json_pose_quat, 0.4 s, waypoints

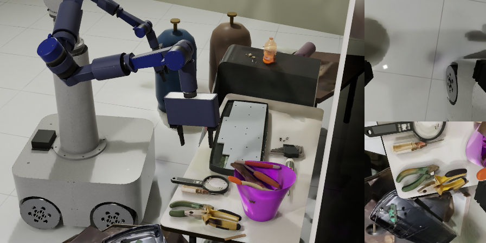R 583 -771 205, 14 -11 -98, 95 -27 17, 82. L 324 411 -199, 31 -2 -95, -2 -100 1, 82. Base. Head 0 40. Camera 684 -2087 1105, -9 84 -53, 99 11 0
{"right": {"position": [0.583, -0.771, 0.205], "rotation": [0.086, 0.797, 0.598, 0.025], "gripper": 0.082}, "left": {"position": [0.324, 0.411, -0.199], "rotation": [0.009, 0.988, -0.008, 0.155], "gripper": 0.082}, "base": [0.000, 0.000, 0.000], "head": [0.000, 0.706]}

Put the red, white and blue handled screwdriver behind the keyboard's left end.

{"right": {"rotation": [0.090, 0.796, 0.598, 0.024]}, "left": {"position": [0.323, 0.411, -0.199], "rotation": [0.009, 0.988, -0.007, 0.156]}, "base": [0.020, 0.003, 0.040]}
